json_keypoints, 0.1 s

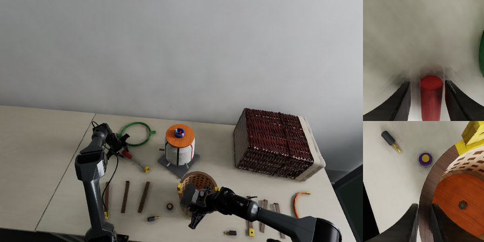R 144 -12 148, 16 42 -89, 92 -38 -2, 13. L 450 368 18, 6 -27 -96, 83 -52 20, 35. Camera -111 36 962, 66 2 -75, 6 -100 3
{"right": {"points": [124.7, -62.6, 255.5, 128.8, -5.9, 148.5, 158.9, -18.4, 148.0]}, "left": {"points": [443.5, 400.5, 133.4, 473.4, 353.5, 23.6, 427.5, 382.2, 12.7]}}

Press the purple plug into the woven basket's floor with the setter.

{"right": {"points": [124.7, -62.6, 255.5, 134.6, -8.4, 148.4, 153.1, -16.0, 148.1]}, "left": {"points": [444.2, 398.9, 132.1, 473.8, 351.4, 22.5, 429.0, 380.0, 11.5]}}
